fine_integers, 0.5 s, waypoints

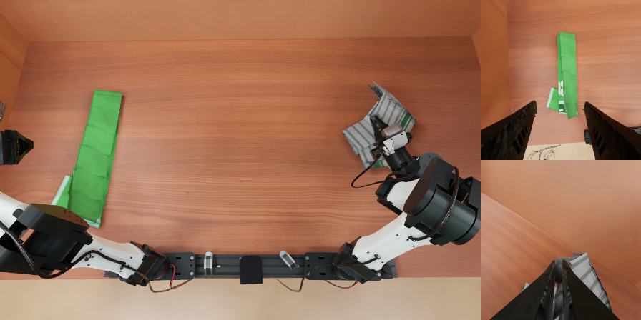R 372 -342 143, 93 37 -1, 34 -85 41, 10. L 257 513 288, 45 -4 -89, -7 -100 1, 63. Camera 12 12 890, 32 1 -95, 0 -100 -1
37244,-34222,14292,20428,8593,21882,1023,25692,51273,28806,30275,-1045,7223,6250

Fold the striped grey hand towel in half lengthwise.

37124,-30108,9989,19367,12400,20777,0,25695,51278,28802,30292,-1049,7210,6195
